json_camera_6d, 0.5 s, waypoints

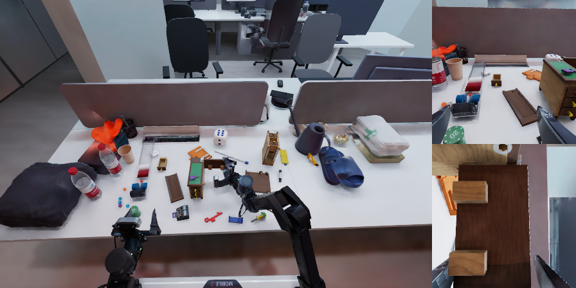R 41 102 940, -48 -64 60, 1 -69 -73, 76. L -281 259 705, 0 -73 69, 100 0 1, 89. Camera 865, 1 -69 -72
{"right": {"position": [0.041, 0.102, 0.940], "rotation": [-0.875, 0.349, -0.335, 0.006, -0.685, -0.728], "gripper": 0.076}, "left": {"position": [-0.281, 0.259, 0.705], "rotation": [0.010, -0.686, -0.727, 1.000, 0.004, 0.011], "gripper": 0.089}}

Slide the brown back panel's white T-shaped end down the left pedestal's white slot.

{"right": {"position": [0.041, 0.107, 0.945], "rotation": [-0.876, 0.347, -0.335, 0.004, -0.689, -0.725], "gripper": 0.076}, "left": {"position": [-0.281, 0.259, 0.705], "rotation": [0.010, -0.686, -0.728, 1.000, 0.003, 0.011], "gripper": 0.089}}
